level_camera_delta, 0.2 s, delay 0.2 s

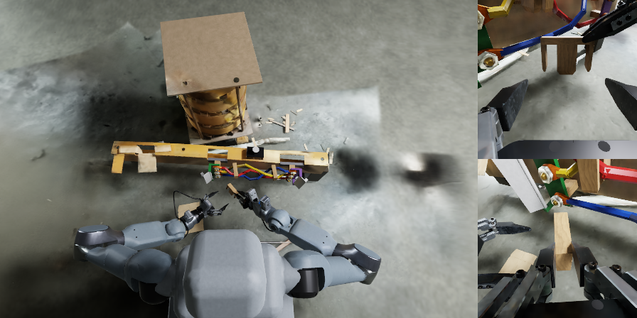R 2 1280 304, -64 54 55, 75 28 60, 20. L -70 1306 283, 73 32 60, 66 -8 -75, 87. Camera 1546, 1 93 36, 100 -1 0

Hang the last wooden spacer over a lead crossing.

R584461505517520484487 L499500498500500500501
